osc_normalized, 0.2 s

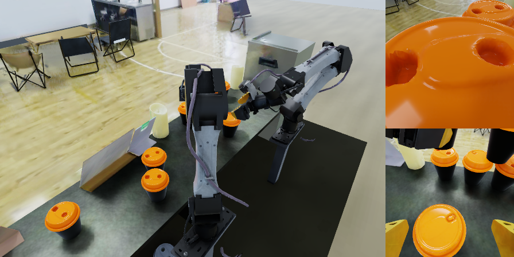R 188 -154 141, 85 21 -48, 24 -97 1, 93. L 366 -86 168, 54 -68 -50, -77 -63 2, 70. Camera -196 606 663, 51 -61 -61, -77 -64 0

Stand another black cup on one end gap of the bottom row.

[-0.105, 0.051, -0.080, -0.004, 0.001, 0.082, -1.00, 0.032, -0.060, -0.087, 0.005, 0.001, -0.002, -0.47]
